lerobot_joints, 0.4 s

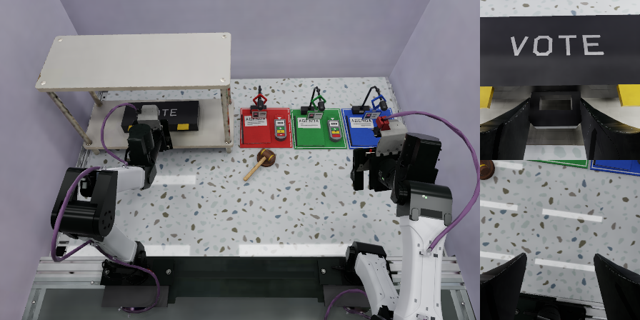R joints -10 43 60 -61 -13 -13, 198 -311 240, 73 10 -68, 13 -99 0, 75. L joints -6 92 33 40 -7 -2, 427 280 97, 95 2 -32, 2 -100 0, 54. Camera -176 -5 964, 49 2 -87, 0 -100 -2
{"right_j1.pos": -9.7, "right_j2.pos": 43.2, "right_j3.pos": 60.4, "right_j4.pos": -60.7, "right_j5.pos": -13.3, "right_j6.pos": -12.7, "right_grip.pos": 86, "left_j1.pos": -6.0, "left_j2.pos": 92.1, "left_j3.pos": 33.4, "left_j4.pos": 40.0, "left_j5.pos": -6.8, "left_j6.pos": -2.4, "left_grip.pos": 62}

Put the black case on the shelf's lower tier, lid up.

{"right_j1.pos": -9.7, "right_j2.pos": 43.2, "right_j3.pos": 60.4, "right_j4.pos": -60.7, "right_j5.pos": -13.3, "right_j6.pos": -12.7, "right_grip.pos": 88, "left_j1.pos": -5.8, "left_j2.pos": 92.2, "left_j3.pos": 33.5, "left_j4.pos": 37.8, "left_j5.pos": -6.6, "left_j6.pos": -2.5, "left_grip.pos": 15}
